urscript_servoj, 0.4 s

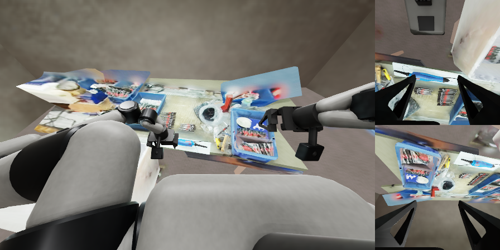R joints 49 77 110 -142 18 -67 -87, 320 -244 358, 56 3 -83, -1 100 2, 89. L joints -10 75 -15 -142 -27 -48 -87, 342 167 176, -1 -3 -100, 1 100 -3, 90. Torso joints 640. Base. Camera 63 60 621, 69 0 -72, 0 -100 0
servoj([0.8619, 1.3389, 1.9228, -2.4832, 0.3190, -1.1758, -1.5168]) # right
rq_move(3) # right
servoj([-0.1675, 1.3169, -0.2602, -2.4851, -0.4689, -0.8396, -1.5111]) # left
rq_move(1) # left
set_torso([0.640])
set_base([0.000, 0.000, 0.0000])

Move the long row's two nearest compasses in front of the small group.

rq_move(2) # left
set_base([0.019, -0.002, 0.0000])
